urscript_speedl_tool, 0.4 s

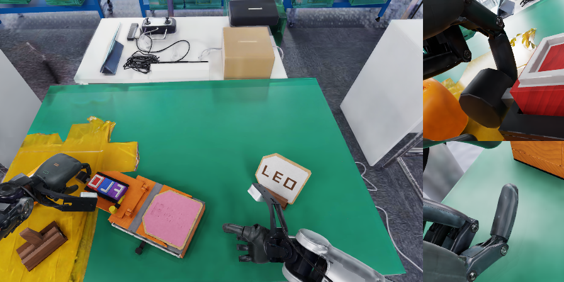R 44 657 192, -99 12 5, 13 98 14, 29, tips 76 129 62, 55 130 143, 33 95 74, 11 104 76, -11 113 68. L -391 679 346, 6 96 28, -62 26 -74, 41, tips 51 -124 96, 3 -141 151, -10 -96 73, -31 -98 75, -50 -97 68. Camera 734, 1 81 59, 100 -1 0

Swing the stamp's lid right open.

speedl(in_tool([0.000, 0.000, 0.000, 0.00, 0.00, 0.00]), a=5) # right
rq_move(174) # right
set_thumb([0.000, 0.000, 0.000]) # right
set_index([0.000, 0.000, 0.000]) # right
set_middle([0.000, 0.000, 0.000]) # right
set_ring([0.000, 0.000, 0.000]) # right
set_little([0.000, 0.000, 0.000]) # right
speedl(in_tool([-0.001, -0.001, 0.000, 0.00, 0.00, -0.01]), a=5) # left
rq_move(128) # left
set_thumb([0.001, 0.001, 0.002]) # left
set_index([0.000, 0.000, 0.000]) # left
set_middle([0.000, 0.000, 0.000]) # left
set_ring([0.000, 0.000, 0.000]) # left
set_little([0.000, 0.000, 0.000]) # left
